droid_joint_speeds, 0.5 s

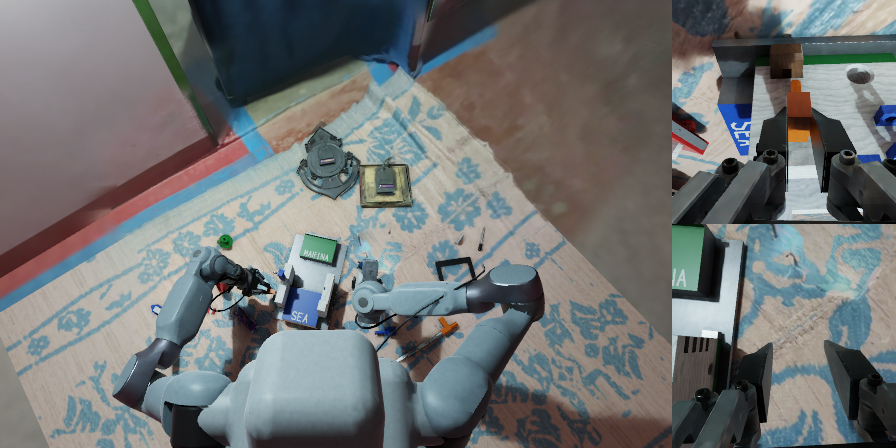R joints -4 51 -81 110 117 11 65, 368 -115 170, 39 -3 -92, -8 -100 0, 36. L joints 54 -51 -4 -79 -158 10 -73, 343 204 105, -9 -48 -87, 97 -24 3, 14. Camera 48 -24 1555, 35 0 -94, 0 -100 0

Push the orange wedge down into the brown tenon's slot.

[0.00, 0.00, 0.00, 0.00, 0.00, 0.00, 0.00, 0.64, 0.05, -0.08, -0.09, 0.01, 0.09, 0.00, -0.04, 1.00]
